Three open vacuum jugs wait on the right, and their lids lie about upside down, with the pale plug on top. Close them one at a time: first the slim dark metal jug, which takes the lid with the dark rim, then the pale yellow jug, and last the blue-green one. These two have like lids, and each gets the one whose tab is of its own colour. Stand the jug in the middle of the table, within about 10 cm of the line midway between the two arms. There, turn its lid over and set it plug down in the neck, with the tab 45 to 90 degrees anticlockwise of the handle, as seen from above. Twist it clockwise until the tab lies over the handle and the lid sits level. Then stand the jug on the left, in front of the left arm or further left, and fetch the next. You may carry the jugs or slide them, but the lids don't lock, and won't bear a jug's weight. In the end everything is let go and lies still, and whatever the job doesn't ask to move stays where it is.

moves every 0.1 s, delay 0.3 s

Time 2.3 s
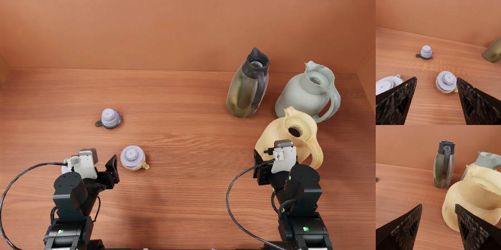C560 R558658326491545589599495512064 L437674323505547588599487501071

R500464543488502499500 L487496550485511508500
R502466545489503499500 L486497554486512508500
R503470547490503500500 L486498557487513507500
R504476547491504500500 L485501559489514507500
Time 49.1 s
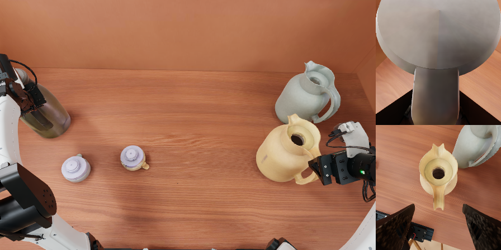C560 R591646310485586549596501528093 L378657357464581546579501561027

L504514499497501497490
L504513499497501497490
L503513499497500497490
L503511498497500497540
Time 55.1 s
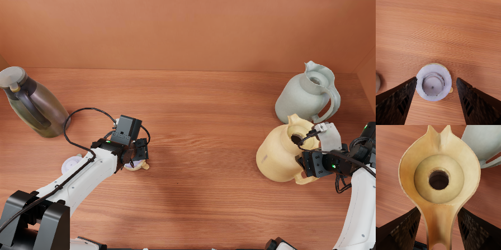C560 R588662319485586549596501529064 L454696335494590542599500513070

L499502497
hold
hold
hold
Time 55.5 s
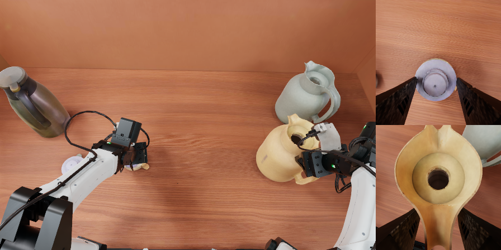C560 R588663319485586548596501529064 L453698333495592540599500513070

R500500500500500500460 L500500500500500500460
R500500500500500500460 L500500500500500500460
R500500500500500500464 L500500500500500500464
R500500500500499500474 L500500500500500500479
R500500500500499500474 L500500500500500500479
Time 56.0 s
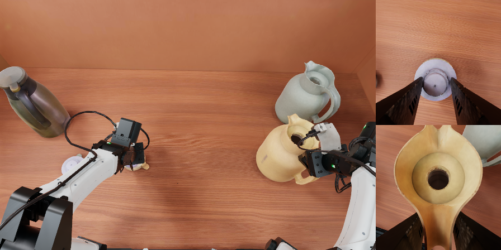C560 R588663319485586548596501528034 L453698333494591540599500513034

R500500500500499500474 L500500500500500500479
R499496500 L500496500
R499493500 L500493500
R500484501 L500484500
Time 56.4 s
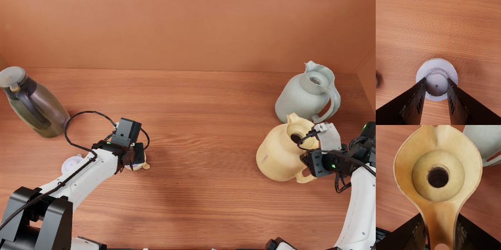C560 R588663319485586548596501528034 L453698333494591540599500513034

R500474502 L501474502
R501465504503499499477 L502466506
R501457506506499498477 L503459512505500499490
R500458508508499498477 L504459516508500498490
R500460511510499497490 L504463516508500498490
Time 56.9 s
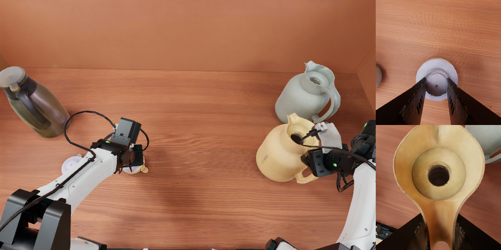C560 R588662317483589542596505528031 L452696329493594533599503513034

R499467511510499498490 L503472513507500498490
R498471510510499499490 L502478511506500499490
R497472511511499499490 L502480511507500499490
R497472510511499500490 L502480511507500499490
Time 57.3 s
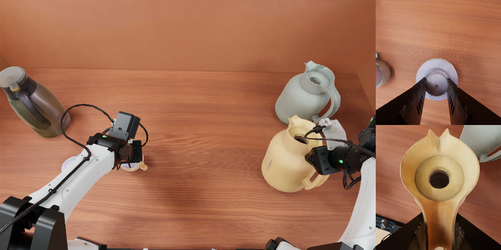C560 R589658317485591540596504527030 L453690331493594534599502513034

R496472510511498500490 L502480511507500499490
R496472511511498500490 L502481511506500499490
R496474510510498500490 L502483510505500499490
R495480507509499501490 L501490506503500500490
R495488504506499501490 L500496501
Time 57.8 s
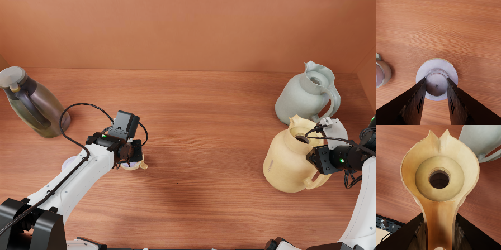C560 R589656318486590541596503527030 L453688332494593537599501513034

R496492501504499500490
R499495501
R500496500
R501498501
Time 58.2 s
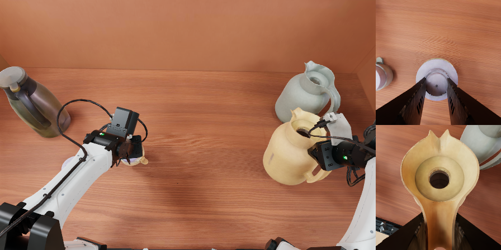C560 R588652319484587546596502529030 L453686333495592539599500513034

hold
hold
hold
hold
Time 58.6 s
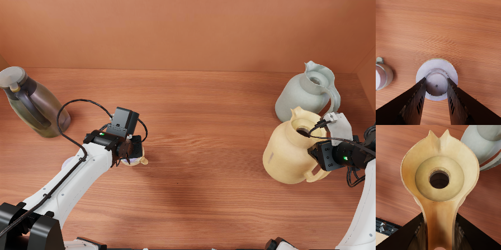C560 R588651319484587547596502529030 L453685333494592539599500513034

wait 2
R499496500 L499494500504499496490
R498493501 L498488500507498492490
R488488505500501500490 L497475499516496482490
R478487507 L496471495522495474490
R461489512497504502490 L499465488526495467490
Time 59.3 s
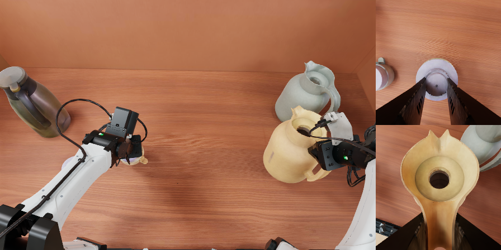C560 R588650320485586549596500529030 L453682334496590544599498514034

R451490516497506502490 L504461487529497462490
R443492519497510502490 L510459486530500459490
R443492521498514501490 L513460485529504457490
R445494521498519499490 L516461483526508456490
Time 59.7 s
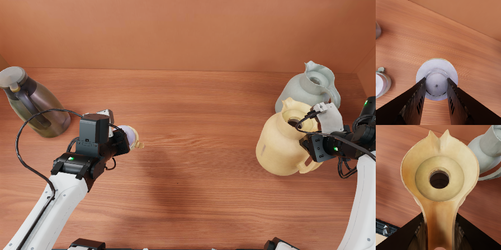C560 R575645325482586548594501534030 L448663335512564576593465514034

R449498522497522498490 L518462481525512456490
R451504524497525497490 L518463477522517457490
R453510526497527496490 L516467474519520459490
R454512524498529494490 L514475473513522464490
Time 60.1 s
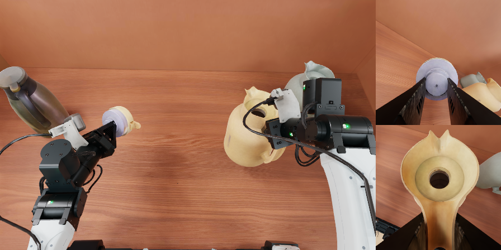C560 R548641330479585548594505533030 L448640332529512595571431487034

R454511524500530493490 L512482474509522469490
R455512523502530493490 L509495481502519476490
R457513521503530492490 L506504488498515482490
R464516518504528491490 L504514496493511488490
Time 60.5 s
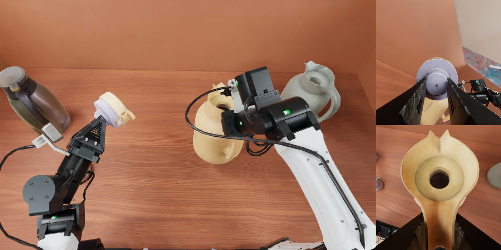C560 R523644335482588544597509521030 L450619323541466585541424450034

R470517518506527490490 L502519501492507493490
R485517517508523489490 L502521504492505496490
R497517517509520489490 L501520504493504498490
R510517517509516488490 L501519504494503499490
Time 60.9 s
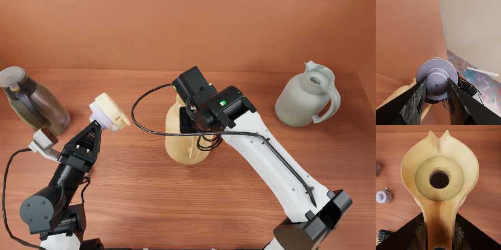C560 R501649336488590541599511505030 L452615318545457578525422443034

R517517520510513488490 L501519504494503499490
R521518519510511487490 L501516503495502499490
R525523515508509485490 L501509502
R527524510507508484490 L501503500
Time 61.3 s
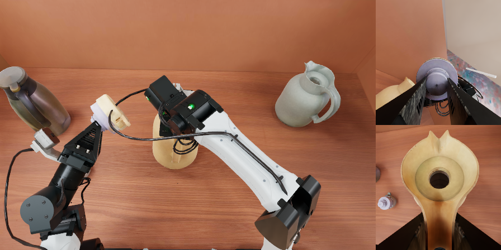C560 R493653336490590542599513496030 L452617319546459579523420445034

R526520509508507485490
R526517506510508486490
R527520501509508485490
R527523497510508484490
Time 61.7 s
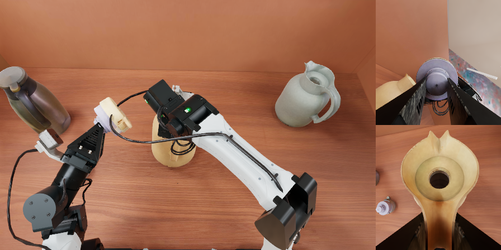C560 R492658338491589545599513494030 L452619319547461579522418447034

R527526495512508484490
R528528495512509484490
R528529495511509484490
R527528497508509484490
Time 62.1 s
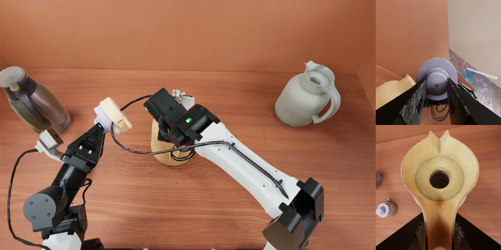C560 R492659335490585551599514495030 L452620319547461579522418447034

R528528500507510484490
R528526503505510485490
R528526505504510485490
R528525506503509485490
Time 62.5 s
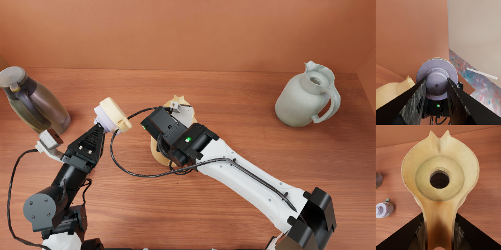C560 R492661332491581558599514497029 L452620319547461579522418447034

R528525506503509485490
R528525506503509485490
R528525506503509485490
R528524506502508485490
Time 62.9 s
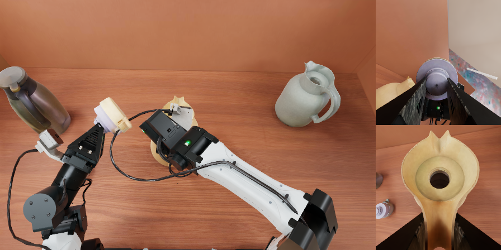C560 R492661332491581558599514496029 L452620319547461579522418447034

R527523507501508485490
R525522506501507485490
R524521506500506486490
R521519506500505487490
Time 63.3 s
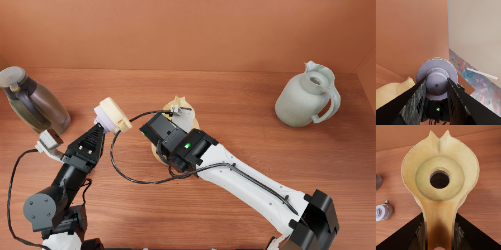C560 R492661332492579561599514494029 L452620319547461579522418447034

R519519505499505488490
R518518505499504489490
R518518505499504489490
R516517504499504490490
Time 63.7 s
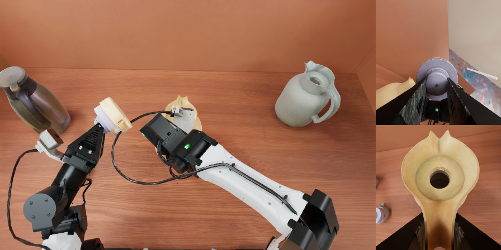C560 R494662332495578562599512493029 L452620319547461579522418447034

R514516504499503491490
R510514503500502493490
R505512502500501496490
R501512500500500495490
R495513498500499495490
R491515498500499493490
R487517497501500491490
R488517499500500492490
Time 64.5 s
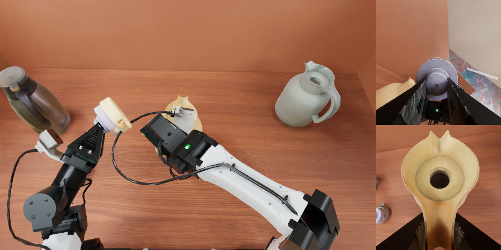C560 R494662332495578562599512493029 L452620319546461580522418447034

R491516500500501493490
R496514500499502495490
R497514500498502496490
R499513500498502497490
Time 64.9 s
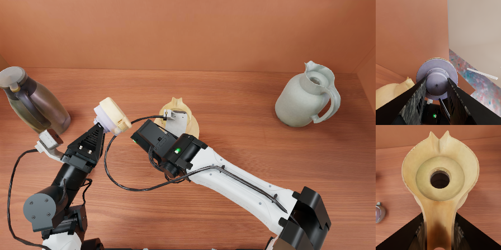C560 R490663331498576564600506495029 L452620319546461580522418447034

R499513500498501497490
R499513499497501497490
R499513499497501496490
R499513499498501497490
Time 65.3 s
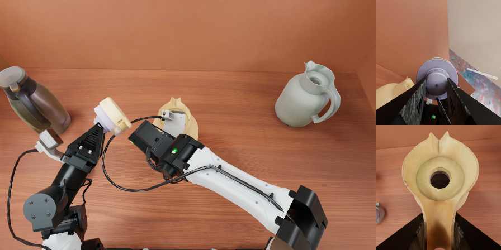C560 R490663331499576565600506494028 L452620319546461580522418447034

R498513500498501497490
R499513499497501497490
R499512499497501497540
R499510499498501497540
R499499493498500497540
R499484489500500498527
R496468482500500501519
R492452479502500506506
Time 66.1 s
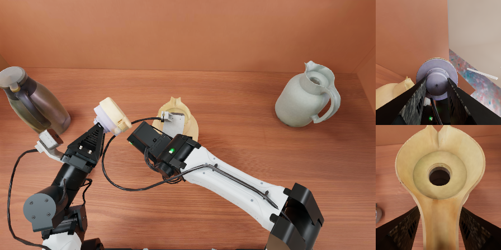C560 R491666330503578562600503492075 L452620319546461580522418447034

R493445484499501517500
R497442491496503526500
R497437502490505539500
R495435512486505548500
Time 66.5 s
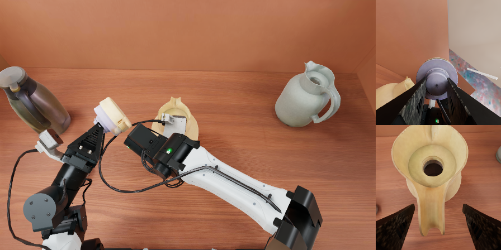C560 R491661324504582557600501491093 L452620319546461580522418447034

R483435517484501554500
R468433516485496557500
R452431510485487557500
R443430504486480556500
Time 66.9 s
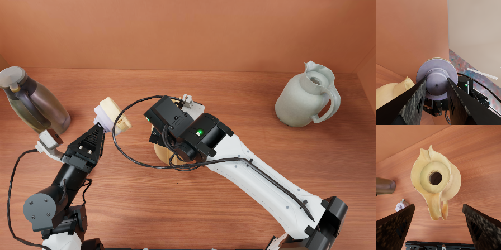C560 R493646331476584548589540476093 L452620319546461580522418447034

R439440494487472550500
R441451484487467542500
R453462476491469530500
R466465474495473522500
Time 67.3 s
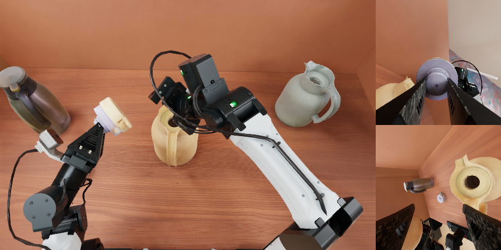C560 R479628340428560536555580475093 L452620319546461580522418447034

R481470478500482515500
R490473485503489510500
R495478489504493506500
R497482492505495504500
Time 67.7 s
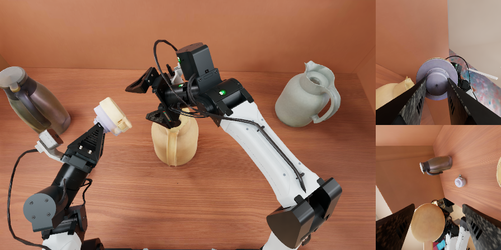C560 R467623336410543510539589476093 L452620319546461580522418447034

R497482494505496504500
R497483495505497503500
R498485496505498503500
R498491497504498502500
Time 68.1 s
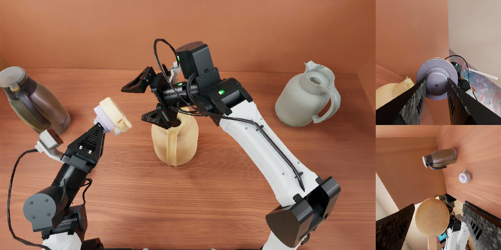C560 R467621334408540506537590476093 L452620319546461580522418447034

R499495497503498501500
R499496498
R499496498
R500498499
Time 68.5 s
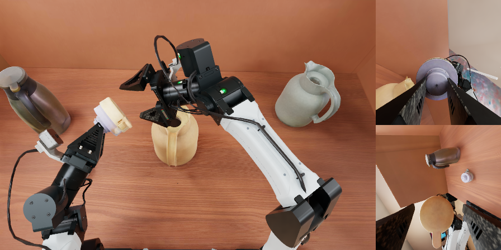C560 R466619334408538506536591479093 L452620319546461580522418447034

hold
hold
R498499497
R496499495
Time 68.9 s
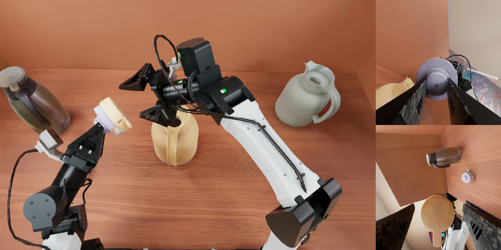C560 R466618334407537506536591481093 L452620319546461580522418447034

R493500490500498500500
R489501485499497500500
R488502484498497500500
R489503484498498500500
R493504488497499499500
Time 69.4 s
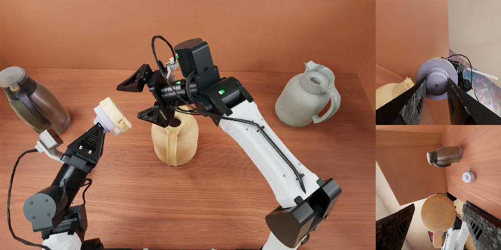C560 R464618331407537504536592483093 L452620319546461580522418447034

R497506491497500498500
R500506495497501498500
R502506497497502498500
R502506498497502498500
